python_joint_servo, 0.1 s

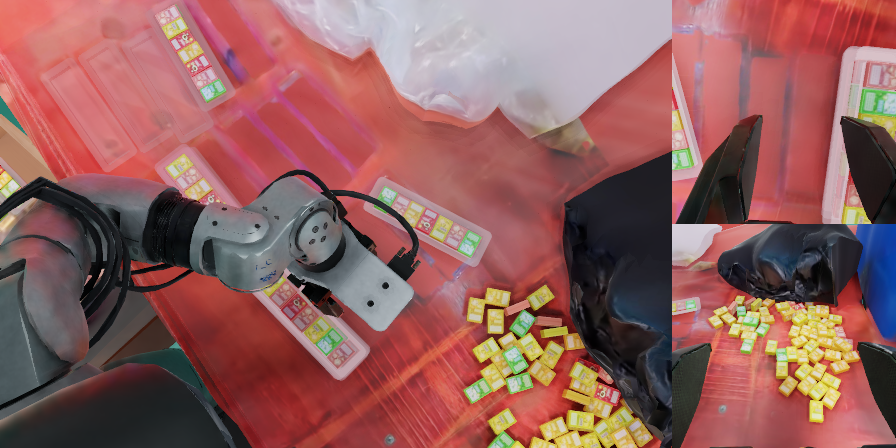R joints 46 -16 12 -47 4 1 6, 166 -139 171, 93 18 -32, 19 -98 2, 82. L joints -29 36 -33 -22 22 65 -65, 231 88 61, 13 -38 -92, -95 -33 0, 45. Camera 165 7 933, 10 17 -98, 87 -50 0
right.servo_j([0.800, -0.278, 0.207, -0.815, 0.063, 0.010, 0.097])
right.gripper.move(0.082)
left.servo_j([-0.509, 0.636, -0.581, -0.380, 0.378, 1.136, -1.128])
left.gripper.move(0.045)

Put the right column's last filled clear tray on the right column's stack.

left.servo_j([-0.598, 0.606, -0.508, -0.142, 0.328, 1.023, -1.119])
